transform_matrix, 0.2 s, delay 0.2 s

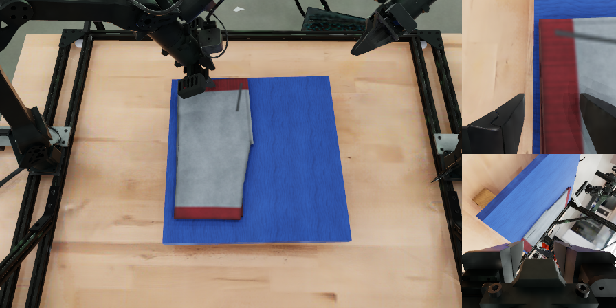R 173 -207 200, -50 71 -50, -63 10 77, 39. L 171 90 116, 0 -47 -88, -100 -5 2, 39. Camera -309 22 801, 39 2 -92, 2 -100 -2
right matrix: -0.599 -0.627 -0.498 0.173 -0.696 0.099 0.711 -0.207 -0.396 0.773 -0.496 0.200; gripper: 0.039
left matrix: 0.049 -0.999 0.004 0.171 -0.883 -0.045 -0.467 0.090 0.467 0.019 -0.884 0.116; gripper: 0.039

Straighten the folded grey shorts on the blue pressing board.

right matrix: -0.597 -0.628 -0.499 0.173 -0.697 0.100 0.710 -0.207 -0.396 0.772 -0.497 0.200; gripper: 0.040
left matrix: 0.046 -0.999 0.004 0.173 -0.883 -0.043 -0.467 0.090 0.467 0.018 -0.884 0.109; gripper: 0.040
